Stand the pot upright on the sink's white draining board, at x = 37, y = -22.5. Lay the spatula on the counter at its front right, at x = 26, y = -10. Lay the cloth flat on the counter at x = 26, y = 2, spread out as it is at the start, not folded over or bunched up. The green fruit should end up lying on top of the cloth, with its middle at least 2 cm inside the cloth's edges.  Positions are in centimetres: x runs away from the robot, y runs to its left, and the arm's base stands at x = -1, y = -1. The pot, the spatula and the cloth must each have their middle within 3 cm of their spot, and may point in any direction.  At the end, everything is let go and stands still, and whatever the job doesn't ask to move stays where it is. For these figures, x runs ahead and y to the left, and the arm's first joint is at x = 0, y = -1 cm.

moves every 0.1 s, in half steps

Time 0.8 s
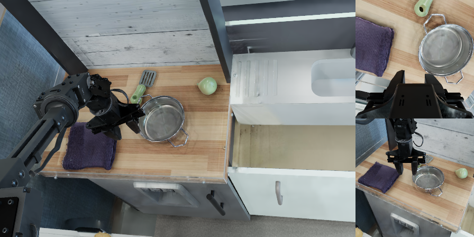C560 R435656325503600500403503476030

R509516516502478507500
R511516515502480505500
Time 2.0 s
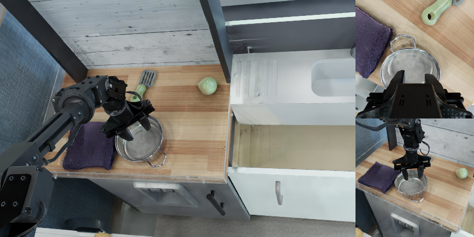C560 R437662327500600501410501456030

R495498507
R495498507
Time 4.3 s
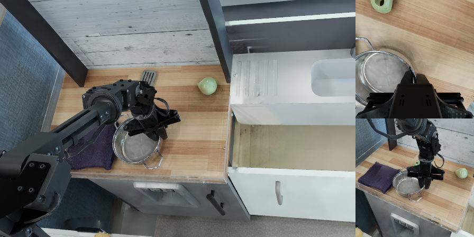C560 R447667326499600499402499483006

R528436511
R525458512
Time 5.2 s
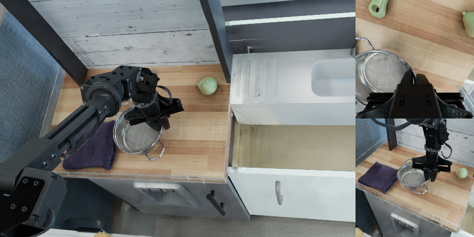C560 R450660327499600500401499484006

hold
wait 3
R522494500
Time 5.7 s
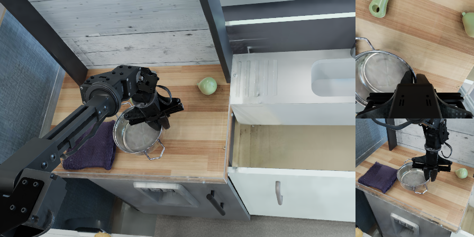C560 R451660327499600500401500483006

R543488499
R565490499
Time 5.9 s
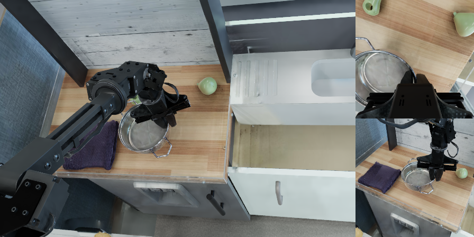C560 R455658328500600501402500482006

R572498497
R577502495
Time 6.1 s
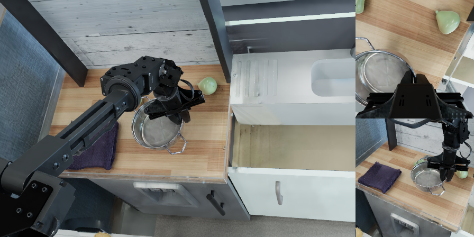C560 R463657328500600502402501481006

R576506490
R547504494
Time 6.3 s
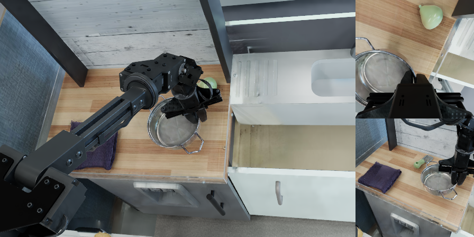C560 R469657327500600502402501483006

R550506493
R562506494
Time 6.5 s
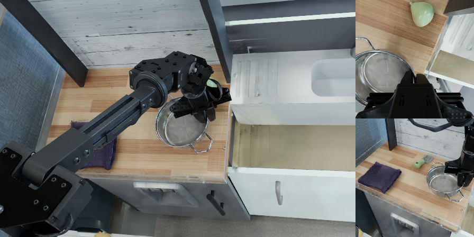C560 R474657327500600502402501481006

R552506494
R553506490499506502495
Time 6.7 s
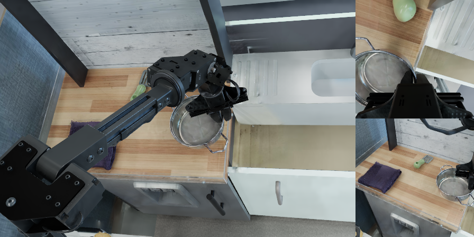C560 R479657326500600502402501483006

R562504489
R554504493
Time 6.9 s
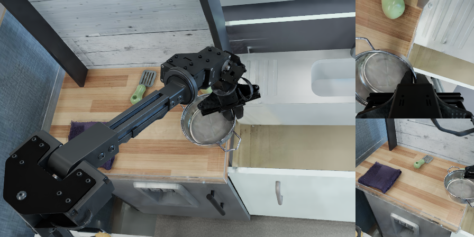C560 R485657326501600502402501482006

R559508490
R567506493
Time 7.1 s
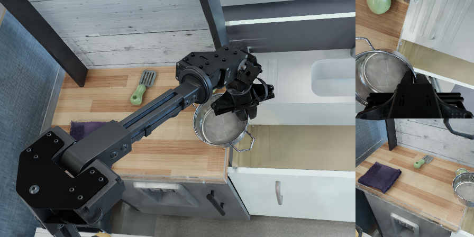C560 R491657326500600502402501482006

R567506493
R562508511
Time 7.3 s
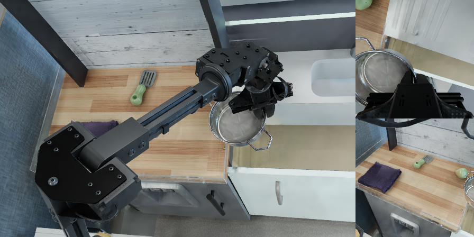C560 R498657326500600502401501483006

R558508533
R557510543
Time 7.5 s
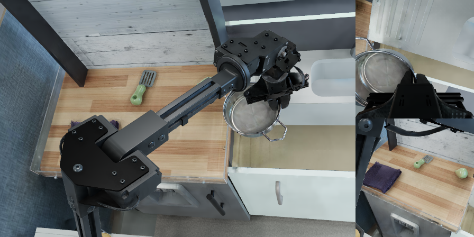C560 R504657330500600502401501484006

R540512553
R524512560
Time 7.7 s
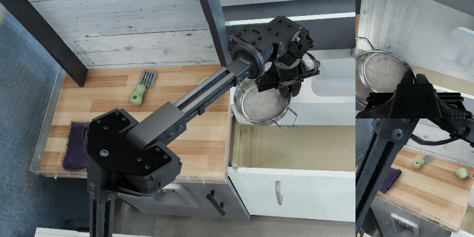C560 R508657334500600502401500483006

R514512559
R508512548
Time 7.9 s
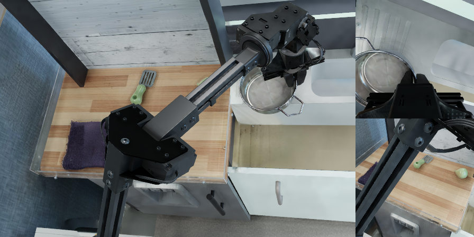C560 R510657340500600502402500482006

R502522535
R500530523
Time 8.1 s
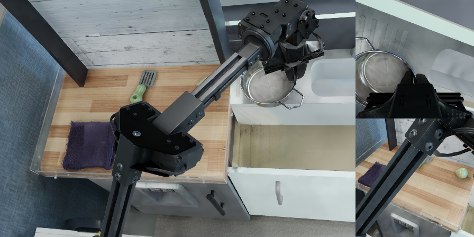C560 R511659343500600502402500481006

R500530517
R498526516
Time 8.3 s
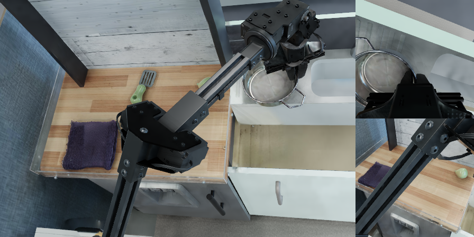C560 R511661344499600502402500481006

R500520513
R497518507
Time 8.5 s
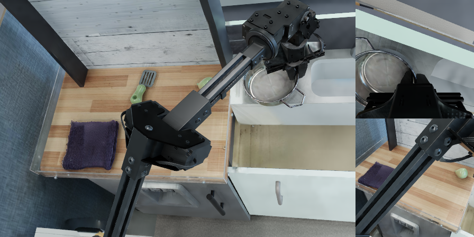C560 R512663345499600502402500481006

R497518503
R495520502
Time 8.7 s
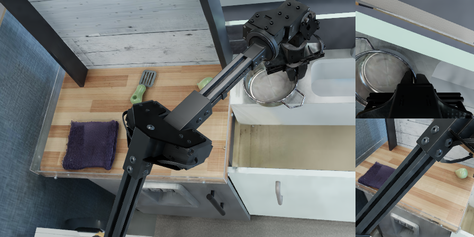C560 R511664345499600501402499481006

R497520503
R497520503
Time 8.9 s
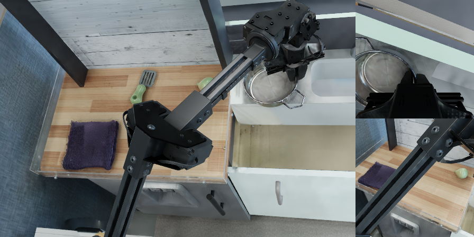C560 R511664345499600501402499481006

R497514503500504500519
R499510504500504500519
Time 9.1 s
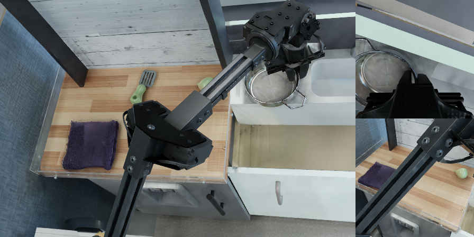C560 R512664345499600502402500481016

R497510503500504500514
R495510502
